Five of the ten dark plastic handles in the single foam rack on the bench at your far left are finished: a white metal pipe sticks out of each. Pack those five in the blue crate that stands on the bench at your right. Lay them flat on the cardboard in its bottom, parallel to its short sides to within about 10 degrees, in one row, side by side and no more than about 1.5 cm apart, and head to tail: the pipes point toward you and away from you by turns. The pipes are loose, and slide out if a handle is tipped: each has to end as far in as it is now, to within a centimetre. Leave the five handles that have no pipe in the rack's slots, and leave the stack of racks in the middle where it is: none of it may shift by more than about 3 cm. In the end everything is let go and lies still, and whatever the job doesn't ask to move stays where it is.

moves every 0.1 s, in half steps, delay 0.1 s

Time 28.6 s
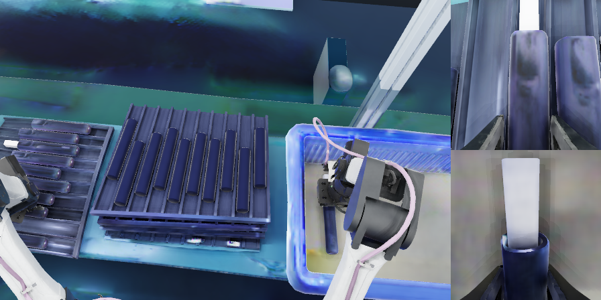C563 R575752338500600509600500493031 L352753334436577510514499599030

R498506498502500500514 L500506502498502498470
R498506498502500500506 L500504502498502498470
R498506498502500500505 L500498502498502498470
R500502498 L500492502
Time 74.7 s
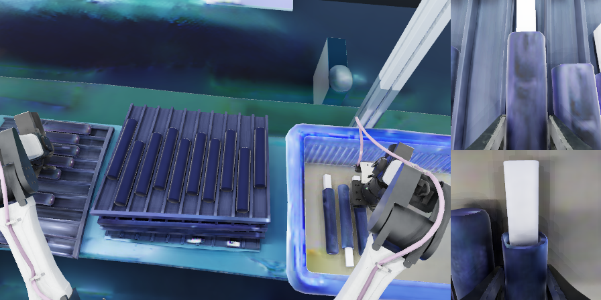C563 R596750337501600510600500493040 L356752363437577509515501599030

R500512500 L502492500
R502502502 L502482500
R504492504 L502472500
R506484505 L502452500
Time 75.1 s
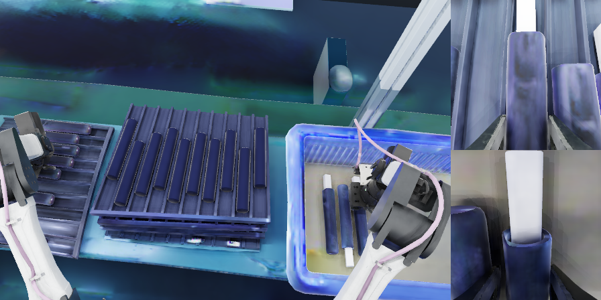C563 R596752336500600509600500493037 L356752363437577509515501599030

R508476505 L502432500
R513458507 L502418500
R514444505 L500406502
R517424507 L498412504
R517408511 L499426506
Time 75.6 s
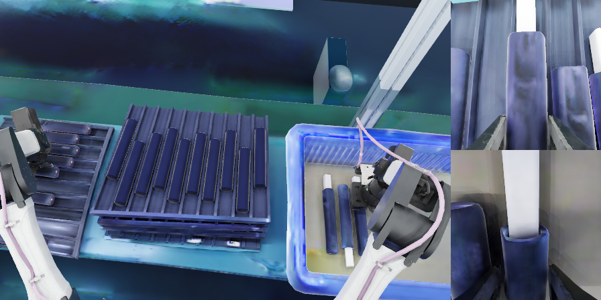C563 R596750335499600506600502492037 L356746363438578508515502599030

R517402515508500495500 L498438504
R513416515508498495500 L498446504
R509428509506498498500 L497448506504500504490
R508438505 L495446510506500503490
